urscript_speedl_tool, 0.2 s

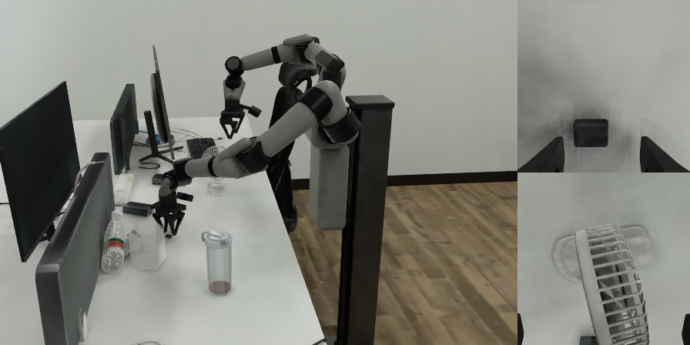R -100 624 2152, -1 100 0, -22 0 -98, 80. L -293 837 1737, 0 100 -1, 85 -1 -52, 38. Base. Camera 864, 0 34 94, 100 0 0

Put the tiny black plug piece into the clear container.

speedl(in_tool([0.000, 0.000, 0.000, 0.00, 0.00, 0.00]), a=5) # right
rq_move(26) # right
speedl(in_tool([0.002, 0.005, 0.065, -0.02, 0.00, 0.02]), a=5) # left
rq_move(148) # left
set_base([0.000, 0.000, 0.00])
